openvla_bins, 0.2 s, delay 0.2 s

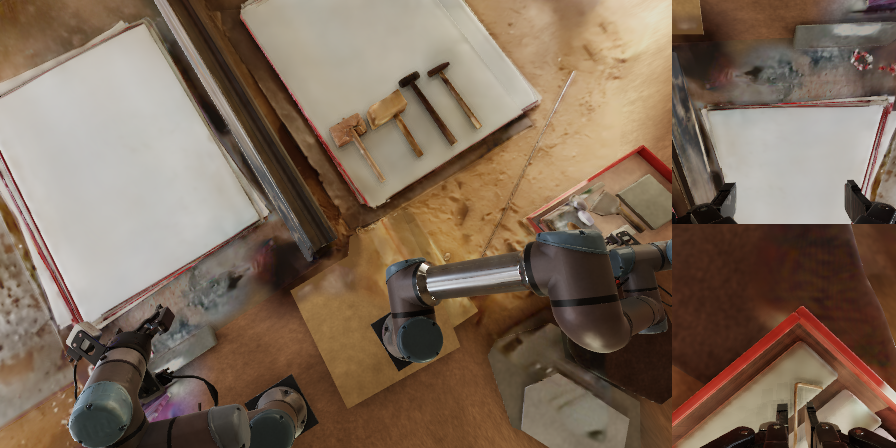R 864 133 1337, 0 19 98, -99 -15 3, 16. L -407 201 868, -25 -24 94, -86 51 -10, 87. Camera 1408, 0 -18 -98

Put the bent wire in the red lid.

128 123 102 128 128 128 47 128 128 128 128 128 128 254
